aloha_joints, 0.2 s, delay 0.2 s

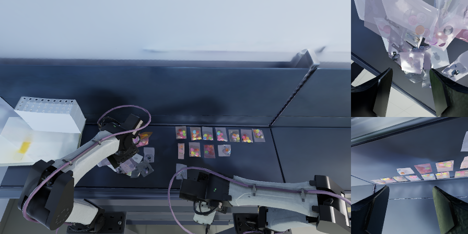R joints 77 82 57 -68 19 -82, 134 -123 114, 31 -13 -94, 34 94 -2, 68. L joints -26 85 54 -55 -21 -67, 230 231 70, 21 29 -93, 67 -74 -8, 59. Camera -83 35 898, 53 -1 -85, 1 -100 2
[-0.462, 1.489, 0.949, -0.964, -0.366, -1.165, 0.67, 1.348, 1.429, 0.987, -1.187, 0.338, -1.439, 0.78]

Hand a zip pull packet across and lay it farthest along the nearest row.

[-0.461, 1.519, 0.882, -0.875, -0.370, -1.187, 0.67, 1.348, 1.429, 0.987, -1.187, 0.338, -1.439, 0.78]
